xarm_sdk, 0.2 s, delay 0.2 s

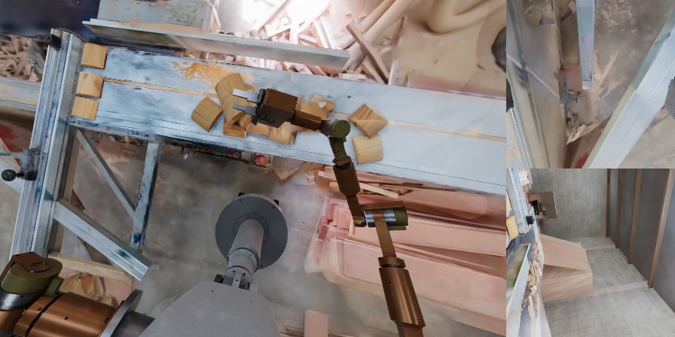R 651 96 272, 4 98 20, 4 -20 98, 84. L 318 1081 241, 0 4 -100, -100 -1 0, 70. Base. Head 12 46. Camera 468 -29 762, 0 8 -100, 20 -98 -8
right.set_servo_cartesian([650.5, 96.0, 271.9, 78.3, -2.7, 178.0])
right.set_gripper_position(850)
left.set_servo_cartesian([317.7, 1081.0, 241.4, 180.0, 2.5, -89.2])
left.set_gripper_position(703)
base.move(0.0, 0.0, 0.0)
head.move(12.1, 46.1)

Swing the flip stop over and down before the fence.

right.set_gripper_position(840)
left.set_servo_cartesian([317.4, 1083.5, 219.1, 179.9, 0.5, -89.3])
left.set_gripper_position(612)
head.move(12.0, 46.0)
